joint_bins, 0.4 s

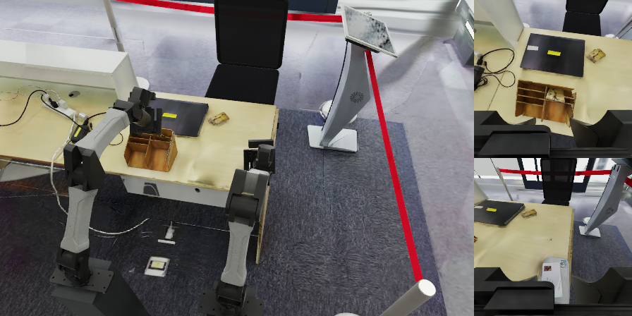R joints -5 120 72 16 -15 -9, 544 -255 80, 84 20 -50, 23 -97 -1, 72. L joints -8 132 130 -52 -11 -15, 548 191 184, 60 10 -79, 17 -99 0, 72. Camera -300 -329 1087, 65 12 -75, 18 -98 0

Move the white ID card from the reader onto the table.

131 138 135 130 131 129 249 128 128 128 128 128 128 254
